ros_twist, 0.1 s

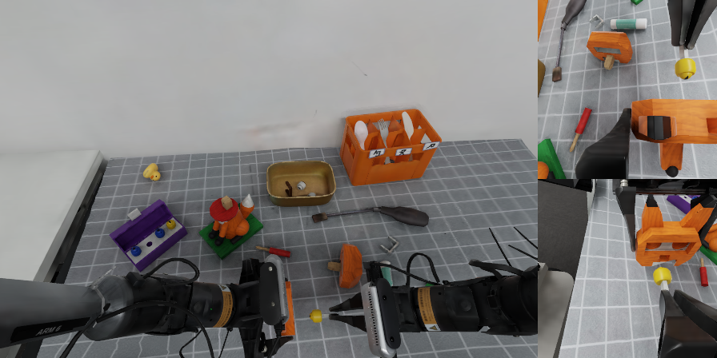R 167 -54 95, 13 78 -61, 97 2 23, 4. L 183 37 84, 19 -64 -75, -98 -4 -21, 82. Camera 11 42 616, 66 2 -75, -1 -100 -3

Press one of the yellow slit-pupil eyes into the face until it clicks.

right_twist: {linear: {x: 0.000, y: 0.000, z: 0.000}, angular: {x: 0.00, y: 0.00, z: 0.00}}
right_gripper: {position: 0.000}
left_twist: {linear: {x: -0.003, y: -0.025, z: 0.001}, angular: {x: -0.02, y: -0.02, z: -0.03}}
left_gripper: {position: 0.041}
